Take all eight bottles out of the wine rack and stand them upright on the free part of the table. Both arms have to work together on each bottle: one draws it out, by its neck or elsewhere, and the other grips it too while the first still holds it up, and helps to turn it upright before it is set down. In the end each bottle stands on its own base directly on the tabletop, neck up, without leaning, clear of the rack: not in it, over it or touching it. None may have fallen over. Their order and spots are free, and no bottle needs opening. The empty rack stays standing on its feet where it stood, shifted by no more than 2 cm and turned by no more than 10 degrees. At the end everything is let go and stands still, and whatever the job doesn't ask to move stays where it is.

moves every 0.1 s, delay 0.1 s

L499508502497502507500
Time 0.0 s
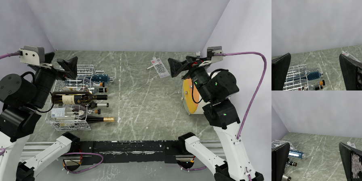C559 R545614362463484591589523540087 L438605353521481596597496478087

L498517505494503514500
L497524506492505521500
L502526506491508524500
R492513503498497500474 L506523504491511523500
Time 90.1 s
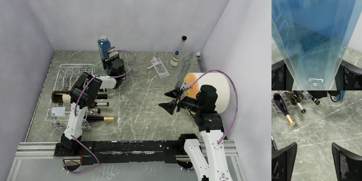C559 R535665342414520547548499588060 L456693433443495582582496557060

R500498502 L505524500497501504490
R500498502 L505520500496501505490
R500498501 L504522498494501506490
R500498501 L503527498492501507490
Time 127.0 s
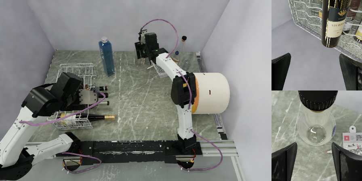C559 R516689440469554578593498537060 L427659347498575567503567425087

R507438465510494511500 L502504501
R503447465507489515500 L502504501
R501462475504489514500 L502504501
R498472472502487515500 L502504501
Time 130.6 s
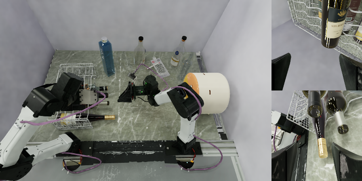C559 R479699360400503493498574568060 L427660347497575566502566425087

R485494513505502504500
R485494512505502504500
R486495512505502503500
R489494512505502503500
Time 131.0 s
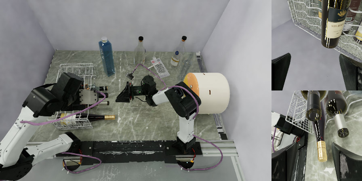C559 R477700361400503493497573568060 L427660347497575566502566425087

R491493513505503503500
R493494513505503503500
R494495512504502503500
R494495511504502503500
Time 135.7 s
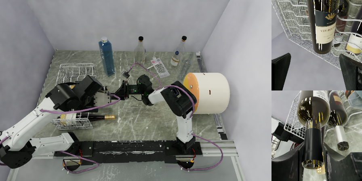C559 R473698363400500495496571570029 L442672349499581558498558419087

R538493503502505500490 L526524514498495494500
R529492504502505500490 L521517510499496494500
R520486505503504501490 L517516510499497494500
R515481505503504501490 L513515509499498495500
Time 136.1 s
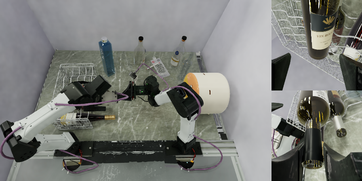C559 R481698362400501497499573569029 L447678353499583556502556417087

R513478505504504501490 L511516509499498496500
R513476506504504501490 L509515509499498497500
R512476506505504502490 L508513509499498497500
R511475506507504503490 L506511509499498497500
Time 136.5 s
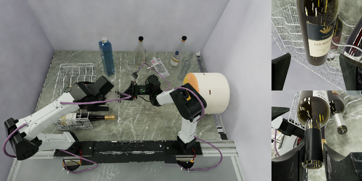C559 R482696362400503498501575566029 L450682354500584555503555416087

R511475507507504504490 L505510508499498497500
R510474507508504504490 L505510508
R510472507508504504490 L504510507
R509473506509504504490 L504508506
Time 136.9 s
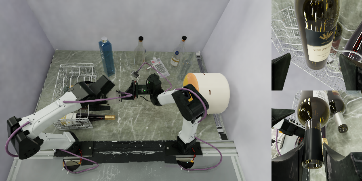C559 R483695362400504499502576565029 L451685356501584554504554416087

R509474506509504504490 L502506505
R508476507510503505490 L501503504
R507477507510503505490 L500503503
R506477506509503505490 L500503503
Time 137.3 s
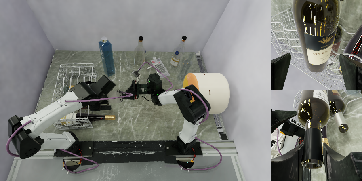C559 R484694362400504499503576565029 L452686356502584554505554416087

R506478506509503505490 L500503502
R507477507509503505490 L500503502
R507477507510503505490 L500503502
R506477506509503505490 L500503502
R506477506509503505490 L500503502
R507477506509503505490 L500503502
R507477507510503505490 L499502502
R507477507510503505490
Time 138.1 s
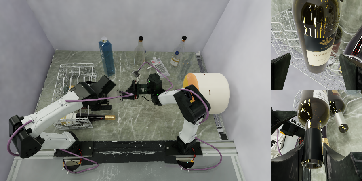C559 R484694362400504499503576565029 L452686357501584554505554416087

R506478506509503505490
R506477506510503505490
R500500500500500500490
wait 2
R502499502
R502499503 L497513506500503501500
R502499502 L493526513500505503500
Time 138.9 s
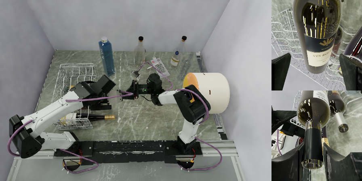C559 R484694362400504499503576565029 L452687357502584554506554416087

R501499502 L493527513500506503500
R501499502 L499522517501505501500
R502499502 L507518521503505498500
R502499503 L508516519502503498496
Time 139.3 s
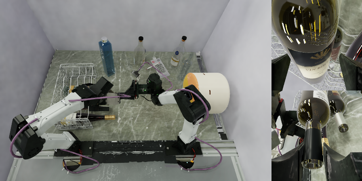C559 R484694362400504499503576565029 L449696361500585552501552415087

R502499502 L507515515502503498500
R501499502 L507506511502502498460
R501499502 L506501508502502498460
R502499502 L504500502500502499460
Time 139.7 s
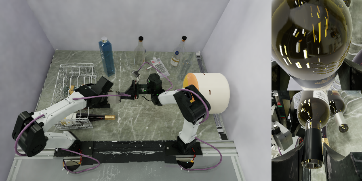C559 R484694362400504499503576565029 L449700365500584554501554416074

R502499503 L504499500500501499460
R506497502 L509489503503501498460
R511495501499501499490 L514478506506501498490
R517491501498501498490 L521466511510500496490
R523487501498502497490 L528454517513498493490
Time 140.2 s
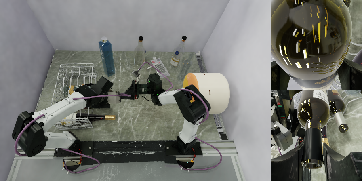C559 R484694362400505499503576565029 L449700364500585553501553415074

R526485501498502496490 L531444521517498492490
R526484502498502496490 L531434526521496489490
R525486503497502494490 L531430528524494485490
R522490503495503494490 L528430528525493483490
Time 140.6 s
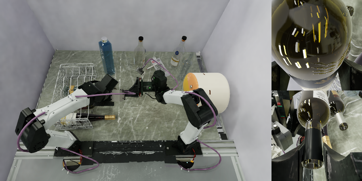C559 R491687363400506501505574567029 L456693366503583556501556417074

R526484508496503492490 L533426530527490478490
R520491506494503493490 L527432528525490479490
R526484510494504491490 L533427531526488474490
R520494507493504493490 L527434529524489477490
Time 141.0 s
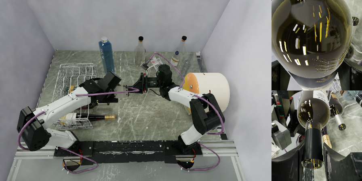C559 R496681365400508502507571570029 L461688368507579560505560420073

R523489511495505492490 L530433531524488474490
R518496507494505494490 L525437528523489476490
R520489511496505493490 L528435530523488473490
R516494508496505494490 L524437527523489475490
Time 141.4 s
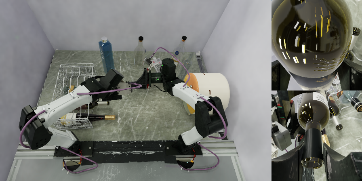C559 R500675368401512504511569572029 L466685370512576564513562423073

R518490510497505494490 L526435528523489474490
R520484515500506494490 L529434531524488471490
R518488512499506494490 L525436529522488473490
R520481518502506494490 L528433532523487469490
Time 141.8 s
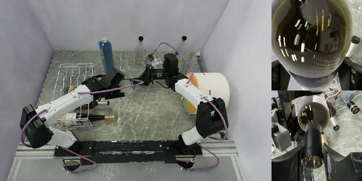C559 R503669372401515506515566574029 L470682373516572567522564426073

R518485515501506494490 L525436529522488471490
R518479521505506494490 L527436533523487467490
R518477527507507493490 L528436536523486465490
R516483525506506494490 L524440533521487468490
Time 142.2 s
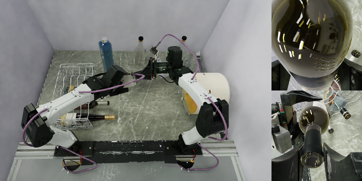C559 R506661376402518511520560578029 L476678377522565573535565432073

R515481528509505494490 L523442536521487466490
R514479531512505494490 L522443537521487465490
R512482527511504495490 L518445534520488468490
R510480531514504496490 L518448537520487465490
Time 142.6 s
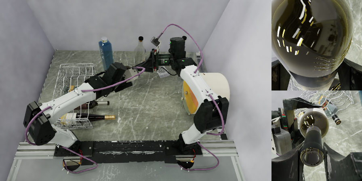C559 R508654384403521515523551583029 L480675384526555579549563440073

R509478533516504496490 L518452538520487462490
R506472539521503496490 L519454543521486458490
R504468542524502496490 L519455546521485455490
R501467540527501497490 L518458546521486455490
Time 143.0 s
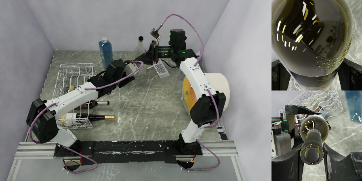C559 R507649392404522517525540588029 L484675392529544585563558449073

R499466539528500498490 L516460546521487454490
R495468537530498499490 L515465546520487455490
R492467536531496500490 L513468546520488455490
R489470534532494501490 L513474546519489456490
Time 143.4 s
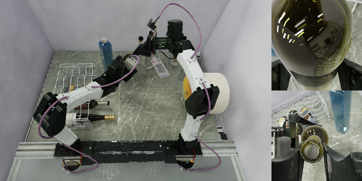C559 R505645402404522519525526593029 L488677402531529590578546458073

R487471531532492501490 L513479545518491457490
R492472522528493502490 L509476534516493464490
R491474519527491502490 L511478533515494464490
R491474516527490503490 L513481532515495465490
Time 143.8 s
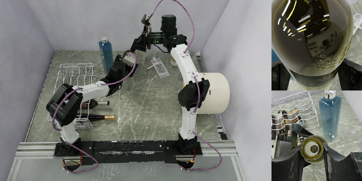C559 R499647413404521517520511597029 L492683414529513595591527468073

R493471513527490504490 L513477528515496467490
R496478513526489505490 L516482530514497469490
R500480512525488505490 L521483529513498470490
R501474510526487506490 L522477529514498471490
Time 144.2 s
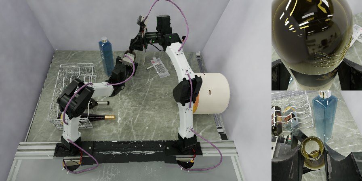C559 R495653419404522514515503599029 L496690422528503596595512472073

R502478504523488507490 L517481521512498475490
R504485498520490507490 L511488510510499481490
R505493496515493506490 L508494504507500485490
R506494495513495504490 L508492503507500487490
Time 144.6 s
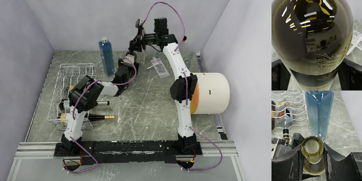C559 R495663424403522511512501599029 L498701427525501597597505475073

R506479493514495505490 L507477502509500487490
R507483493510496503490 L506477501508500489490
R508497495504498500490 L506488500505500491490
R508505496502499499490 L505493500503500492490
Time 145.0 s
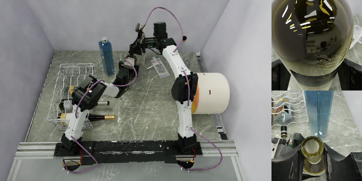C559 R495666424403522511511500599029 L498704427525501597597504475073

R509519497497500497490 L505504499500500494490
R511534497492502495490 L504514497497500496490
R510533498491502495532 L503514498497500497490
R510533498491502495532 L503513498497500496490
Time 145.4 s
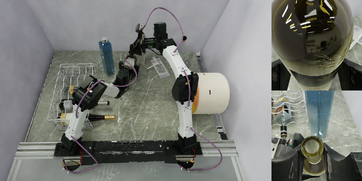C559 R495666423403522511511499599030 L498703427525500597597504475073

R510532499491502495529 L503513498496500496490
R509523499493501496500 L503513498497500498490
R508516500495500497500 L503512497497501500490
R507515500495500498500 L503512497497501500490
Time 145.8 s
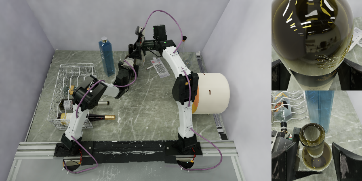C559 R496671422404526511512503599060 L498704427524499597597501476073

R507513501496500498500 L503513497497501501490
R507508501 L504511497497501501515
R507505501 L504510497497501501515
R506502501 L504509497497501501514
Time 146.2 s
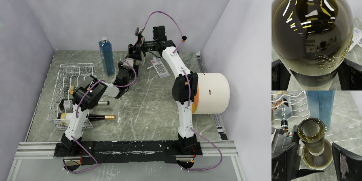C559 R496673422404527511512505599060 L498704427524500597597501476085

R506500502 L504505497
R516496500500500500500 L501500487
R526492499500500501500 L499497477
R539489494501500502500 L495487466
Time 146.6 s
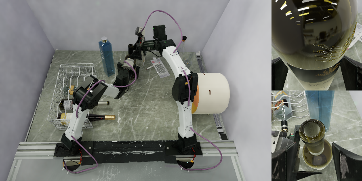C559 R497671423404527511513504599060 L497708426524504597597503476086

R545484488 L496465464503501496500
R543480481501497503500 L498447467507500493500
R533473478503495504500 L500446475508499492500
R523474472503493505500 L499457482506500496500
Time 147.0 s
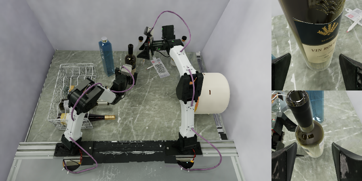C559 R511671425405527516517504598060 L494706414526507596596504474086

R516479469502492505500 L499468486503500500500
R514485469501493505500 L499473488501501503500
R513486472501494505500 L500474489501501504500
R512486475501494505500 L500477490501501504500
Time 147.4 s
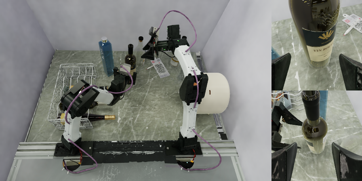C559 R514670420404526513514503599060 L492701411526507596596505474086

R510483478502495505500 L501482490500502504500
R509483478502495505500 L501485490500502504500
R509485477501495505500 L502484490500502504500
R510484478502495505500 L502482490501502504500
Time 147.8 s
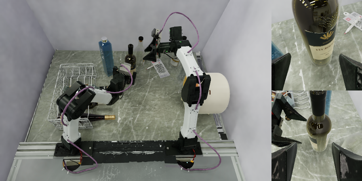C559 R516669417404524511512502599060 L491699410526510596596509473086

R508484481501495505500 L504482492501502502500
R507486483500496504500 L504484493
R504487484499496504500 L505486494
R503487485499497504500 L505486495
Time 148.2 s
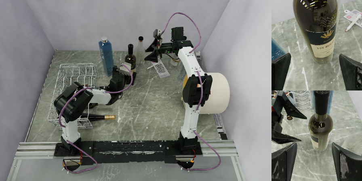C559 R518668416403523511511500599060 L491699409526512596595512472086

R503487485500497504500 L505485495503501499500
R503487486500497504500 L505484496503501499500
R503485487500497504500 L505484496503501499500
R503484488501497504500 L506484496503501498500
